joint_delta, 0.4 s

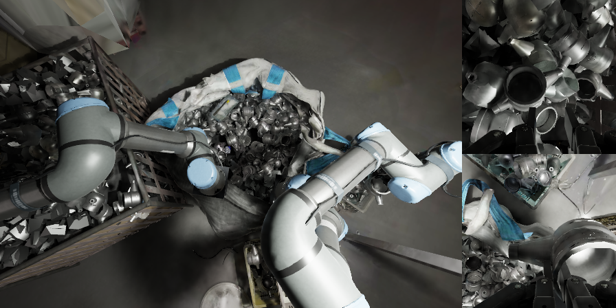R joints -137 -64 -133 -73 90 33, 102 -498 881, 1 0 -100, -99 -17 -1, 9. L joints 27 -119 -62 -96 69 79, -109 898 985, 37 7 -93, 60 -78 18, 30. Camera -109 -5 1696, 25 12 -96, 16 -98 -8

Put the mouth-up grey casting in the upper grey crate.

R253443435623500494491 L500500500500500500499
